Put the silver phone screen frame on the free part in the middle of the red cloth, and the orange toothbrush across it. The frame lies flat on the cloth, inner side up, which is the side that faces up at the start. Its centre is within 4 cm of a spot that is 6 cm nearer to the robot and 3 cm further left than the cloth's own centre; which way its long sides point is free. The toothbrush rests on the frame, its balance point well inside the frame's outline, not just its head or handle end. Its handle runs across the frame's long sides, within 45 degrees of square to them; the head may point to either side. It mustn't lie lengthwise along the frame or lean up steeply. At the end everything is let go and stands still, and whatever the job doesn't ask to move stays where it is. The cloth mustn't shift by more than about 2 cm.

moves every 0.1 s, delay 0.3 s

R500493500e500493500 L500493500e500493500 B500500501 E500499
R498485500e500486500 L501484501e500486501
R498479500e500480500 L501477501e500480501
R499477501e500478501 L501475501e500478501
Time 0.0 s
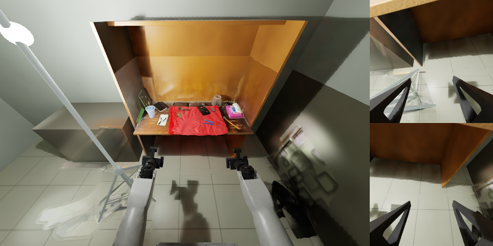C542 R588691363507563578599487502089e582658213 L448689364492562578599514499090e454658213 E500542

R499476501e500478501 L501475501e500478501
R499477501e500478501 L501476501e500478501
R500476501e500477501 L501476501e500477501
R500476501e500477501 L501476501e500477501
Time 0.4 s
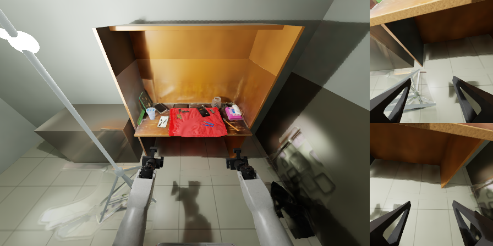C542 R588691363507563577599487502089e582659213 L448689364492562578599514499090e454659213 E500542

R499477500e500477500 L501475501e500477501
R500477500e500478500 L501475501e500478501
R500477501e500478501 L501476501e500478501
R499477501e500478501 L501477501e500478501
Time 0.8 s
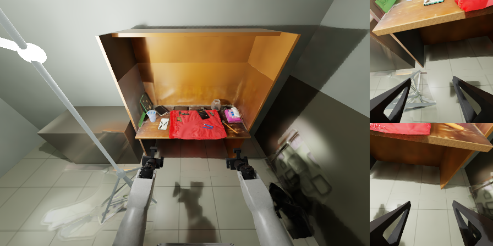C542 R588691363507563577599487502089e582659213 L448689364492562578599514499090e454659213 E500542

R499477501e500477500 L501476501e500477501
R500477500e500477500 L501476501e499477500
R500477500e500477500 L500476500e500477500
R500478500e500478501 L499477500e500477500
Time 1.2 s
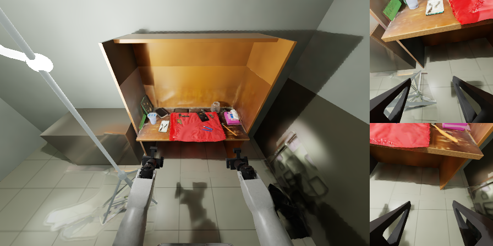C542 R588691363507563578599487502089e582659213 L448689364492562578599514499090e454659213 E500542

R499477501e500478501 L501477500e500478500
R499478501e500478501 L501477500e500478500
R500477501e500477501 L500477501e500477501
R500477500e500477500 L500477501e500477500
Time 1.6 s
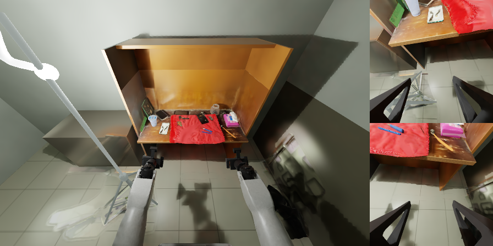C542 R588691363507563578599487502089e582659213 L448689364492562578599514499090e454659213 E500542

R500477500e500477500 L500476500e500477500
R500477500e500478500 L501477500e500478500
R500477501e500478501 L501477500e500478500
R500477501e500478501 L500477501e500477500
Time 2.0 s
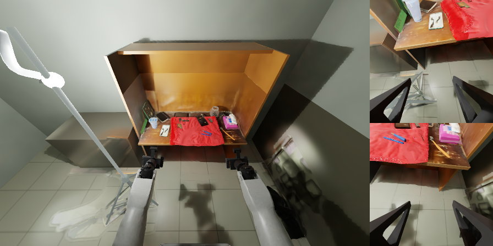C542 R588691363507563578599487502089e582659213 L448689364492562578599514499090e454659213 E500542

R500477501e500477500 L501477501e500477500
R499477500e500477500 L501477500e500477500
R499477500e500477500 L500476500e500477500
R500477500e500478500 L500477500e500478500
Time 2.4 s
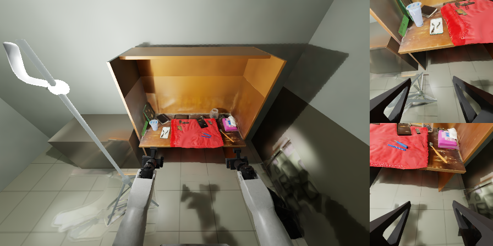C542 R588691363507563578599487502089e582659213 L448689364492562578599514499090e454659213 E500542

R500477501e500478501 L500477500e500478500
R500478501e500478501 L500477500e500478500
R500484500e500484500 L501484501e500484500
R500491500e500491500 L501491501e500491500
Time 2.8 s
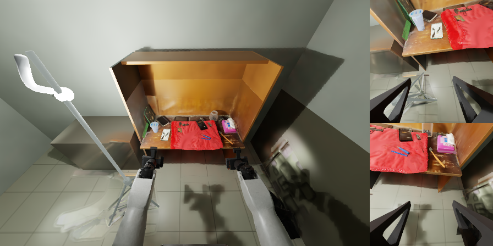C542 R588691363507563578599487502089e582659213 L448689364492562578599514499090e454659213 E500542

R500496501e500496501 L500496500e500496500
Re500498501 L500498500e500498500
Re500498500 Le500498500
hold
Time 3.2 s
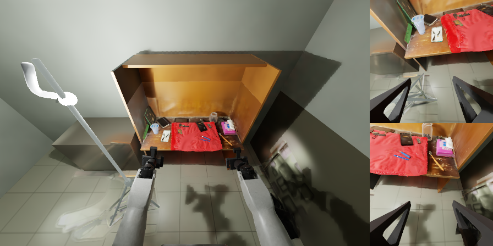C542 R588690363507563578599487502089e582659213 L448688364492561579599514498090e454659213 E500542

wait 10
B505499500
B510498501
B515498500
B518497500
B519496500
B519496500
B519496500
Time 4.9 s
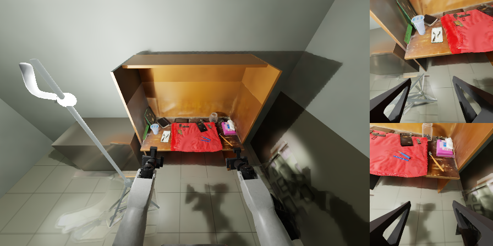C542 R588690363507563578599487502089e582659213 L448688364492561579599514498090e454659213 E500542

B519496500
B519496500
B520495500
B520495500
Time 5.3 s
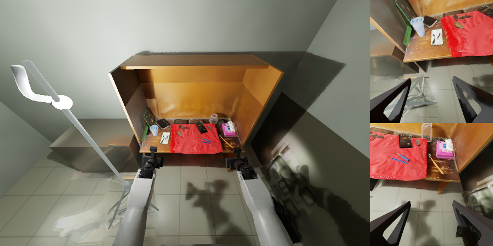C542 R588690363507563578599487502089e582659213 L448688364492561579599514499090e454659213 E500542

B520495500
B520496500
B519496500
B519496500
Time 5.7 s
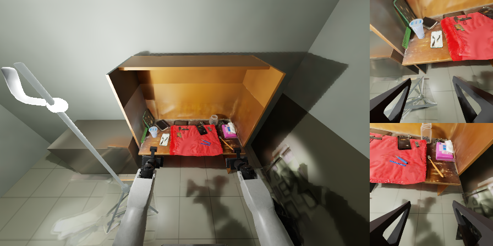C542 R588690363507563578599487502089e582659212 L448688364492561579599514499090e454659213 E500542

B519496500
B519496500
B519496500
B519495500
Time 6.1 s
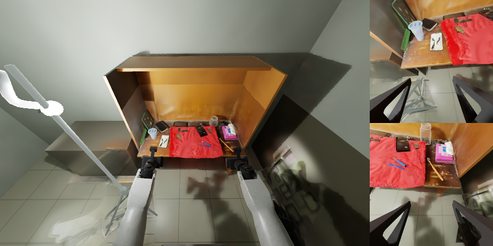C542 R588690363507563578599487502089e582659213 L448688364492561579599514499090e454659213 E500542

B519495500
B519495500
B520496500
B520496500
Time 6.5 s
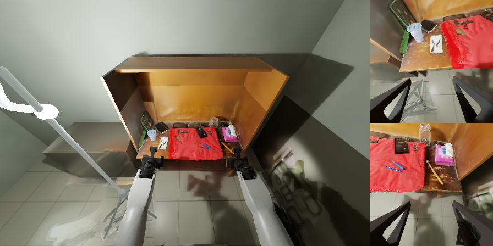C542 R588690363507563578599487502089e582659213 L448688364492561579599514498090e454659213 E500542

B520496500
B519496500
B519496500
B519496500
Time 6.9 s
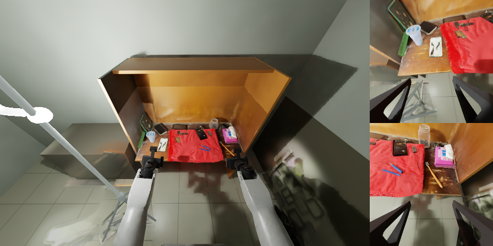C542 R588690363507563578599487502089e582659212 L448688364492561579599514498090e454659213 E500542

B519496500
B519495500
B519495500
B519495500
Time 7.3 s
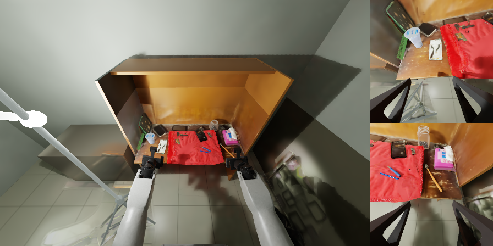C542 R588690363507563578599487502089e582659213 L448688364492561579599514499090e454659213 E500542

B520496500
B520496500
B520496500
B520496500
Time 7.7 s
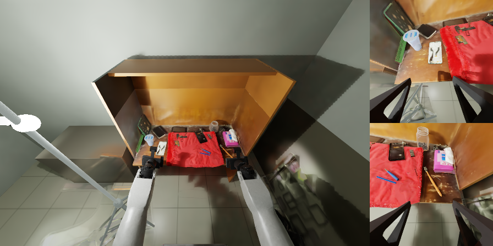C542 R588690363507563578599487502089e582659213 L448688364492561579599514499090e454659213 E500542

B519496500
B519496500
B519495500
B519495500
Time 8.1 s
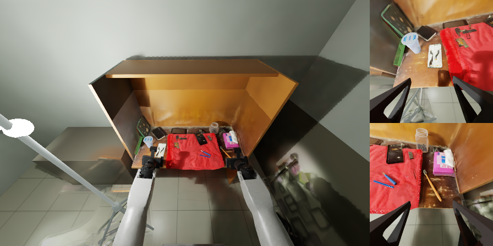C542 R588690363507563578599487502089e582659212 L448688364492561579599514499090e454659213 E500542

B519495500
B515496500
B510497500
B505498500
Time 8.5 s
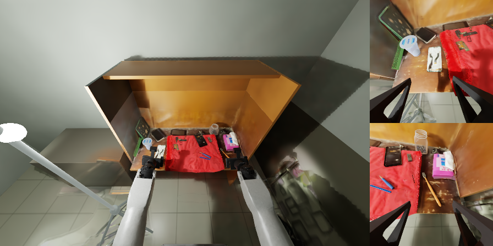C542 R588690363507563578599487502089e582659212 L448688364492561579599514498090e454659212 E500542

hold
hold
hold
R502506503500495498460 L498507504498501498500
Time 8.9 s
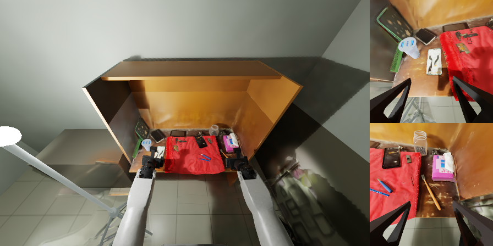C542 R588690363507563578599487502089e582659213 L448688364492561579599514499090e454659213 E500542

R505512507500489497460 L497515508497501497500
R513518509496484495460 L494523513495502495500
R520518512493482494481 L491526516495502494500
R520515515490481496500 L492529518494502494500
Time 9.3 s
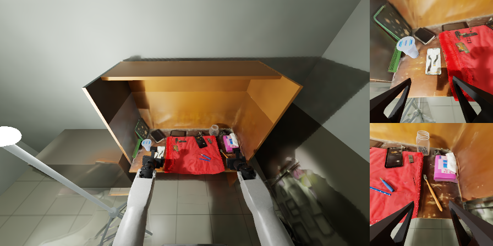C542 R586692364502563578599487508063e585658213 L448690365494563578599513497090e454659214 E500542

R519513516487481497500 L495530518494502493500
R515513518488485498500 L499526519496501495500
R512513520491490498500 L501520520
R504513519496496499500 L501514517
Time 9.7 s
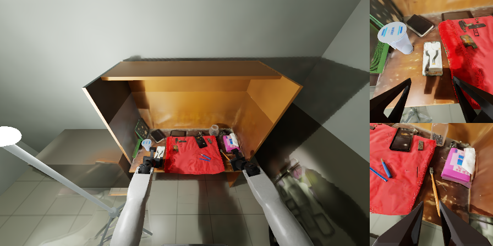C542 R588702367484572568592487536033e603654222 L446703370502569572600503494090e452658222 E500542

R496513516 L503510514
R496510507 L502505507
R496504502 L501500503
hold
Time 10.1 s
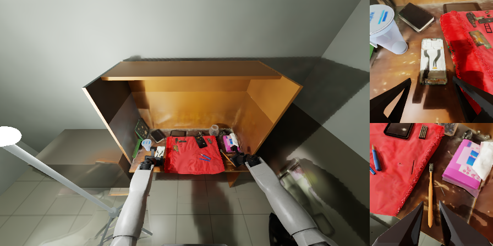C542 R592708374478579557587490548033e612649235 L445711377505571571600500493090e451657230 E500542

R501498501 L500498500
R501498500
R501498500 L500498501
R501498501
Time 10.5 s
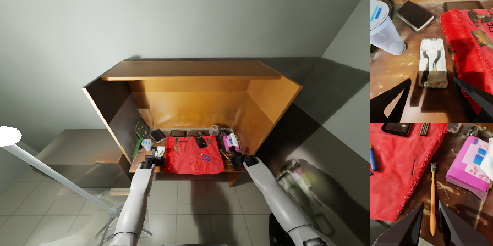C542 R590711374477579556587491548033e610649237 L445713378505571570600500493090e452657232 E500542

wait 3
R500506505 L502504505
R499513510501500500500 L504509510
R498515511 L504509510
R493510510 L503505509
R493506508 L500504507
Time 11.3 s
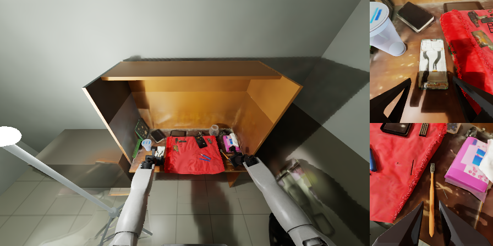C542 R591712375478579557587490548033e610649237 L446714379504571571600500493090e452656233 E500542

R496503507 L500502506
R497501504 L501500503
R498500501 L501499501
R498500500500500500494 L501499501499501499494
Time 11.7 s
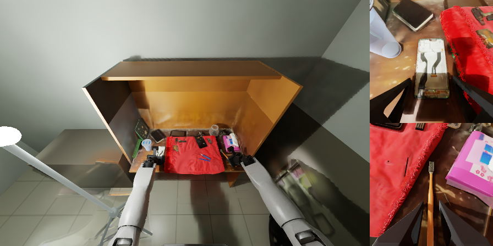C542 R590716378477579557587490548033e607649241 L446717382505571571600500493090e453656237 E500542

R498500500500500500494 L500499501500501499494
R497499500500500500488 L500498501500500499488
R497500499500500501488 L500499500500500500488
R498500499500500500488 L500499500500500500488
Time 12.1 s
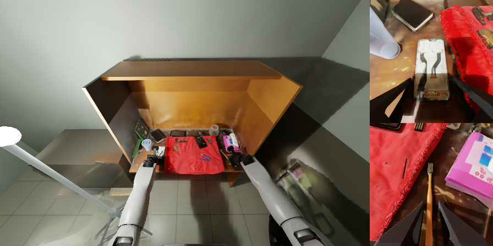C542 R590717379478579558587490548029e606649242 L447717382505571571600500493085e453655238 E500542

R499499500500500500491 L499499500500500500488
R500498500500500500492 L500499499500500500488
R500499500500500500493 L500499499499500500488
R500499500500500500495 L500499500500500500494
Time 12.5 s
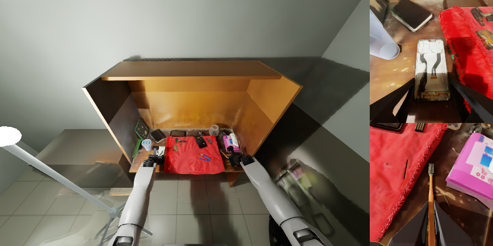C542 R590717379478578558587490548011e606649242 L447717382505571571600500493071e453655238 E500542

R500498500500500500495 L500499500500500500494
R500499500500500500504 L500499500500500500494
L500499500500500500504
hold
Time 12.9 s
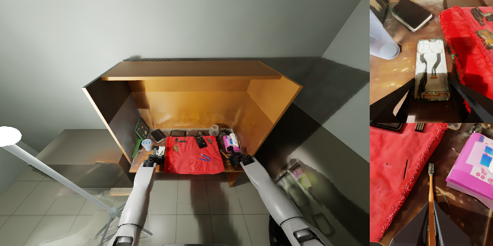C542 R590717379478578558587490548010e606649242 L447717382505571571600500493071e453655238 E500542

hold
R499491499 L499490498
R498483499 L498481497
R494473501501498500500 L507469494500497500500
R493469501501497500500 L517463492501495500500
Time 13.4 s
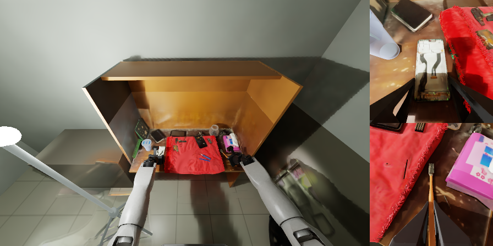C542 R589717379478578558587490548010e606649242 L447717382505571570600500493071e453656237 E500542

R491473501500488500500 L541468490501495499500
R488478500500479500500 L562477488501496498500
R491481502500477498500 L572486487
R495477507501478498500 L573490486
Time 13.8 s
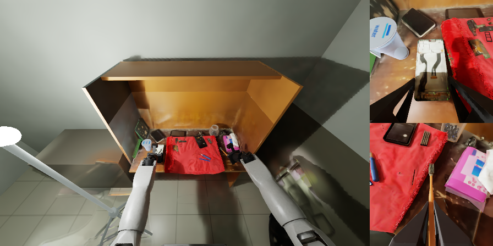C542 R585708379474578557585490552010e609648242 L449706380500571570600501499071e457657234 E500542

R489478508501477499500 L567491488e529498489
R483482506501476499500 L563491489500501500500e522498491
R478486505501476499500 L560497489
R475488505501476499500 L558500489501501500500
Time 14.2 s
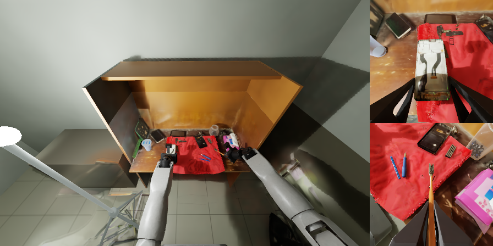C542 R578702378457579544562491578010e618642248 L477701375500571570600500501071e474657228 E500542

R472490506501477499500 L552509491e515497496
R484491507501488500500e493492519 L530509494e496499500
R480492506501488501500 L515514495
R476497501500484500500 L498514500501498503500
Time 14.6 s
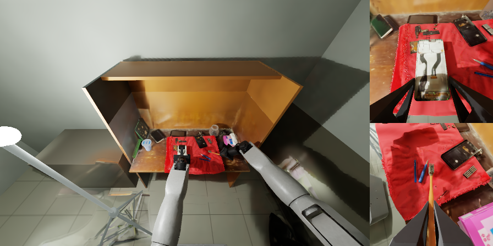C542 R568700377445579526531491595010e620637258 L500700371500571571600500500071e482657226 E500542

R474501501499484499500 L507514501
R476495505501488501500 L510512500e487500507
R481493506501491501500 L506509501e482501508
R491497503500495500500 L496503504
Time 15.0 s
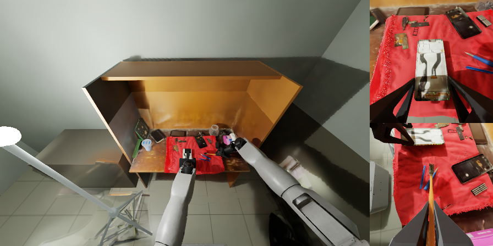C542 R560700377441580513511492599010e616634266 L506708369500571570600501500071e482657225 E500542

L488499505
R502498501 L496497503
R503498500 L499498501
R502498499 L500497501
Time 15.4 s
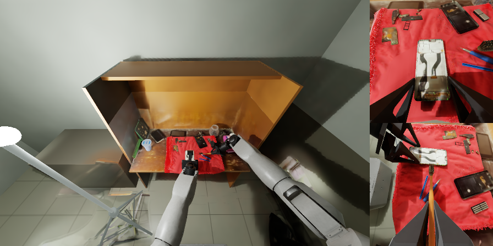C542 R552698379439579508500490600010e611633271 L510711368502571570600499498071e479657227 E500542

L500497501
L500497501
L500498501
L500498500
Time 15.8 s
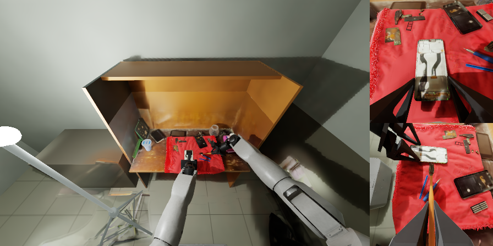C542 R553698379439579507500490600010e611633272 L509711369501571570600500499071e479657227 E500542

L500498500
hold
L500499500500500500519
L500499500500500500520
L500499500500500500513
hold
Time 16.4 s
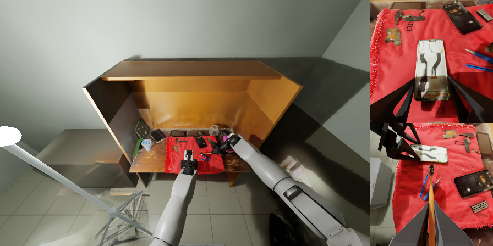C542 R553698379439579507499491600010e611633271 L509711369501571570600500499074e479657227 E500542

hold
hold
hold
R488498500 L498486492
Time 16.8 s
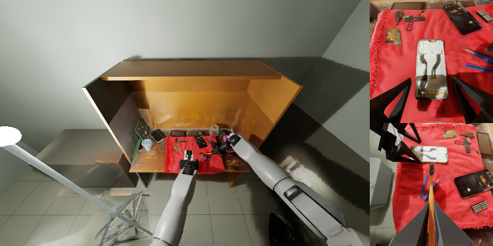C542 R553698379439579507499491600010e611633271 L509711369501571570600500499089e479657226 E500542

R476497500 L495474484
R458494501 L485465470
R445493500 L475467459e470504460
R436494500 L461475455e459503458
R434494502 L451480459
R438497503501501501500 L454487469
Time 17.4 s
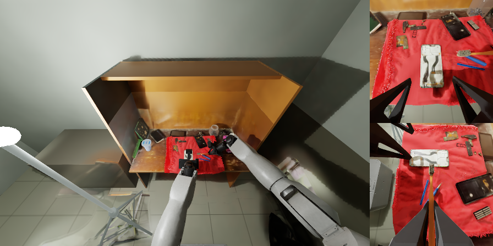C542 R545699378440580507500492600010e607634272 L507699362502570571600499499089e476658219 E500542

R442499503 L464493476
R454505501 L482496488
R464508501 L496500495e485498499
R481503502 L503500498e490498502
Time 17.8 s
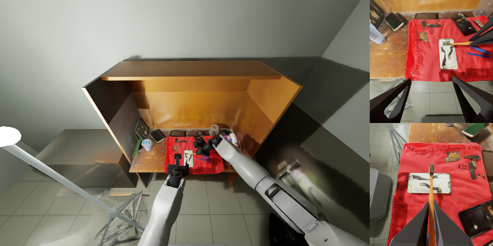C542 R521699378440579507500491600010e595636275 L489691349500570571600500500089e463659205 E500542

R494499503
R500497503 L496498501
R501496503 L498499500
R500496503
